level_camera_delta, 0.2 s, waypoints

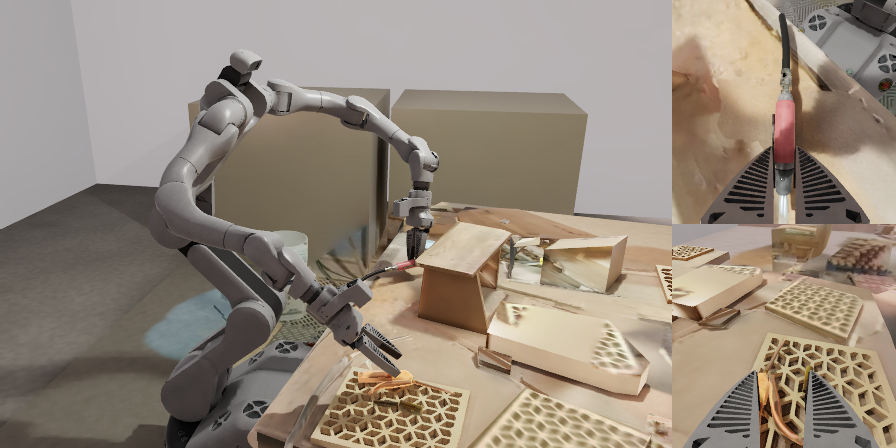R 134 763 1165, 75 65 -13, -14 -3 -99, 65. L 265 802 1839, -7 96 -26, -48 19 86, 26. Base. Camera 867, 0 34 94, 100 0 0

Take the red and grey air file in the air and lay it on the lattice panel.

R527468555494485495501 L500500500500500500484 B500500500
